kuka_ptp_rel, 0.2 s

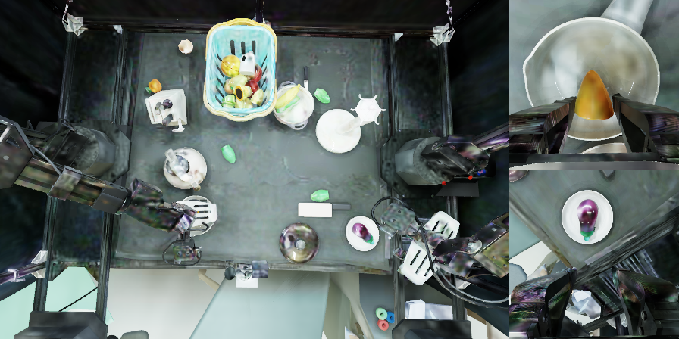R joints 53 -21 43 8 66 90, -211 -358 145, -10 -4 -99, 78 -62 -5, 38. L joints -28 13 32 0 45 57, -149 172 27, 0 2 -100, -8 100 2, 35. Camera -101 7 717, 10 -1 -99, 3 -100 1

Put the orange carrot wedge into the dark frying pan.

R: GRIP(38.3)
L: PTP_REL {A1 0.03, A2 -0.01, A3 -0.06, A4 -0.16, A5 0.09, A6 0.17}
L: GRIP(47.4)
